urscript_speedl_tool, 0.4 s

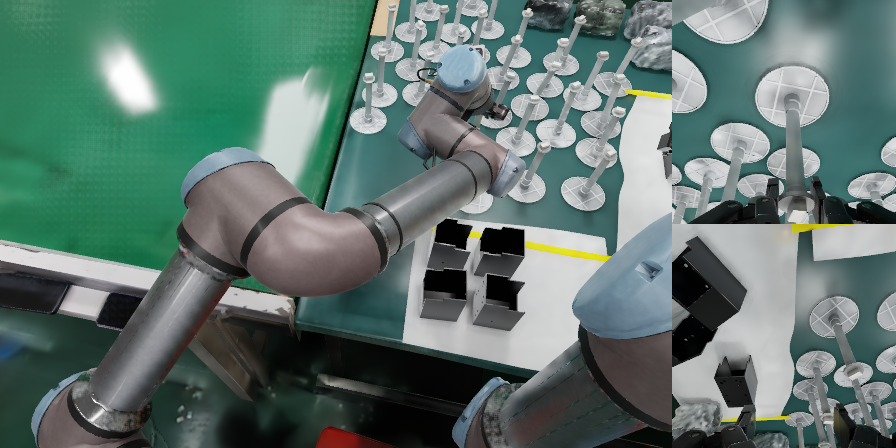R 606 662 546, 21 78 58, -94 0 33, 65. L 300 767 772, 38 79 49, -79 0 61, 28. Camera 880, -3 85 53, 100 4 0

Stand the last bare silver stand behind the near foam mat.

speedl(in_tool([0.000, 0.000, 0.000, 0.00, 0.00, 0.00]), a=5) # right
rq_move(64) # right
speedl(in_tool([0.001, 0.001, -0.041, 0.00, 0.00, 0.00]), a=5) # left
rq_move(57) # left
